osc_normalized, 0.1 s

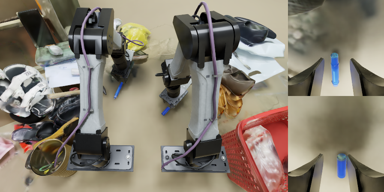R 280 -105 34, 21 -17 -96, -69 -72 -2, 38. L 418 134 35, 17 -5 -98, -32 -95 0, 41. Camera -85 3 743, 49 2 -87, 1 -100 -1

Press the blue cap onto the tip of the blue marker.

[-0.001, -0.005, -0.007, 0.068, 0.084, 0.002, 0.13, -0.006, 0.003, -0.014, 0.000, 0.000, 0.000, 0.04]
